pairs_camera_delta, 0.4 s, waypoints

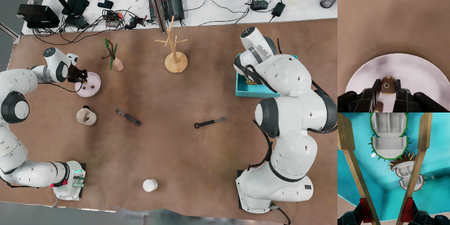R 573 -192 1152, 63 47 62, 47 -86 18, 73. L -576 -215 1430, 13 27 95, 90 -43 0, 29. Camera 1247, -14 -27 -95

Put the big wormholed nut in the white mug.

R: position x=-13 y=-19 z=-65 rotation rx=-0.2 ry=+0.1 rz=-0.4 grip=-1 | L: position x=-3 y=-1 z=-48 rotation rx=-0.4 ry=+0.7 rz=+1.5 grip=-29
